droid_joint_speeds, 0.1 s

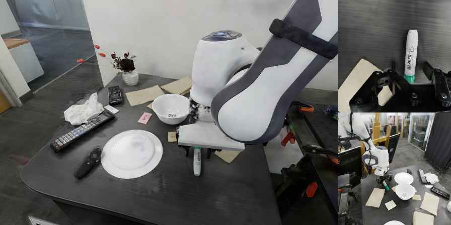R joints 36 42 -17 -130 45 166 62, 479 94 13, 0 -1 -100, 100 9 0, 58. Camera 503 438 441, 15 -76 -63, -98 -20 2

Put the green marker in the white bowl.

[0.00, 0.00, 0.00, 0.00, 0.00, 0.00, 0.00, 0.34]
